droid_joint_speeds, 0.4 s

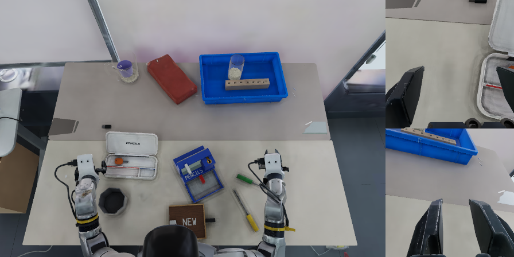R joints -6 -44 -23 -9 21 37 13, 345 -347 122, 94 -16 -31, -7 -96 29, 24. L joints -26 38 17 -6 -23 71 -5, 366 307 75, 77 16 -62, 12 -99 -11, 72. Camera 36 -45 1039, 42 -3 -91, -7 -100 0

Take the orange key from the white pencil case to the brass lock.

[-0.04, -0.48, -0.26, -0.65, 0.71, 0.82, 0.55, 0.71, -1.21, -0.05, -0.95, 1.27, -0.06, 0.32, -0.39, 0.13]
